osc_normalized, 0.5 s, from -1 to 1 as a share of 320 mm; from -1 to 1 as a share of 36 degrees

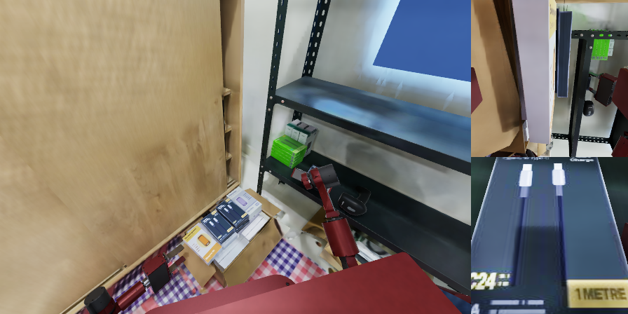R 610 -523 420, 49 -59 -64, -77 -64 0, 92. L 495 130 242, 56 -82 -12, 6 -10 99, 85. Base. Head -14 40. Camera 89 -14 1088, 74 -18 -64, -24 -97 0

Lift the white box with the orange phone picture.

[0.000, 0.000, 0.000, 0.000, 0.000, 0.000, -1.00, 0.000, 0.000, 0.000, 0.000, 0.000, 0.000, -0.21, 0.000, 0.000, 0.000, 0.000, 0.000]
